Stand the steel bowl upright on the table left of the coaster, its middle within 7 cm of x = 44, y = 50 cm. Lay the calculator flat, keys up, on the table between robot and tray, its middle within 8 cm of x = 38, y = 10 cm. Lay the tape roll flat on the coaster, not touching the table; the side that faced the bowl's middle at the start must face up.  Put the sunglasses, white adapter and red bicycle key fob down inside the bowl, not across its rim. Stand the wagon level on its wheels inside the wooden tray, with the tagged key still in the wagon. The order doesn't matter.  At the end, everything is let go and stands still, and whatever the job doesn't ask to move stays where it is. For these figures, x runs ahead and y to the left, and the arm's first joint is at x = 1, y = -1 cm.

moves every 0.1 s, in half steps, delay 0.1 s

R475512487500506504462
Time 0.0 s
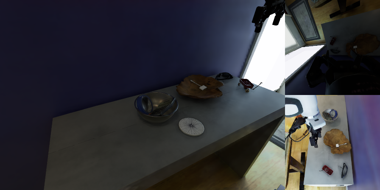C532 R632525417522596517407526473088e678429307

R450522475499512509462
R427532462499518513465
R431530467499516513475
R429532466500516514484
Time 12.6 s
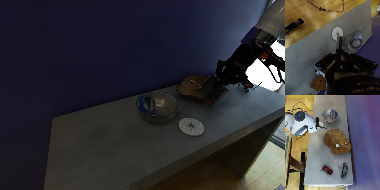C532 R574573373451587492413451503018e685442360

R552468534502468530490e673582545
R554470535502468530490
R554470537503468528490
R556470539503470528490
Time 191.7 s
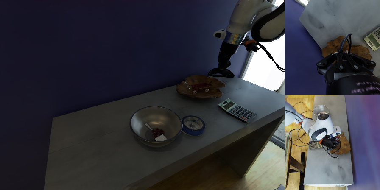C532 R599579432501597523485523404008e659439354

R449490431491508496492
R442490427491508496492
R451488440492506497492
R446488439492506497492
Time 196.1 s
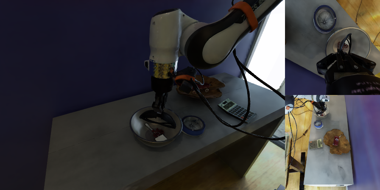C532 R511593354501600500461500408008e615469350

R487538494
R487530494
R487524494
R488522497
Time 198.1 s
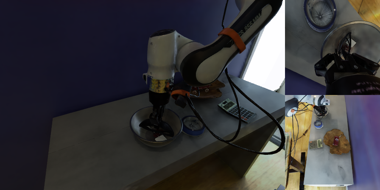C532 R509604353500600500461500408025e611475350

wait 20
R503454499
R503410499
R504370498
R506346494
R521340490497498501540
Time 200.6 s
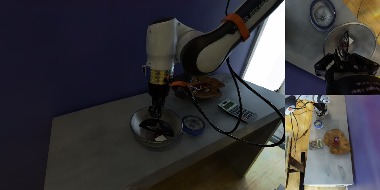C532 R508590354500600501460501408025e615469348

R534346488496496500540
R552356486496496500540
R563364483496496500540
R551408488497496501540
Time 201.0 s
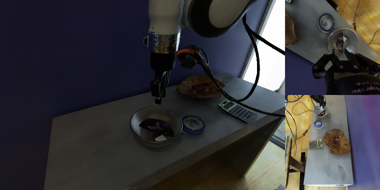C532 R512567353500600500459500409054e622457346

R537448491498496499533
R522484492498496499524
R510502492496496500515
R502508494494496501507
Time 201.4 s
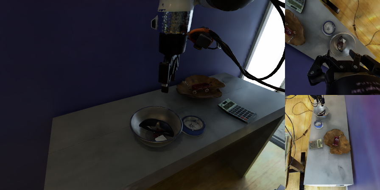C532 R517560352501600502459502409088e628450343

R496504495494496501500
R493500496495496504500
R491498496
R491500496
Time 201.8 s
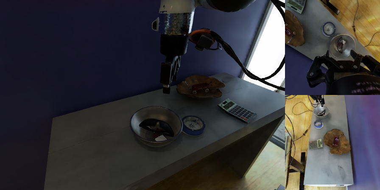C532 R518560352501600500461501408087e628450344

R492502497
R492504497
R494504498
R496504500
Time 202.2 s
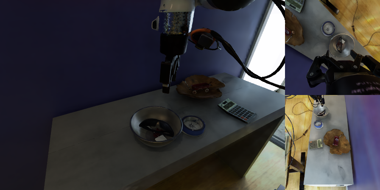C532 R517560352500600500461500408087e629450344

hold
hold
hold
hold
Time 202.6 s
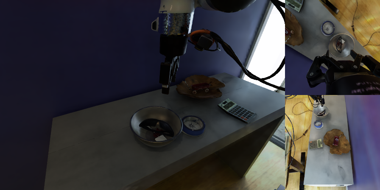C532 R517561351500600499461499408087e628450344

hold
hold
hold
hold
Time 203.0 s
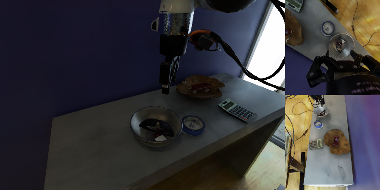C532 R517561351500600499461499408087e628450344

hold
hold
hold
hold
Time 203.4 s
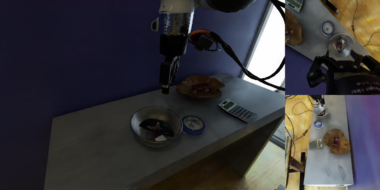C532 R517561351500600499461499408087e628450344

hold
hold
hold
hold
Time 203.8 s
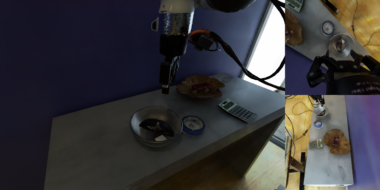C532 R517561351500600499461499408087e628450344

done
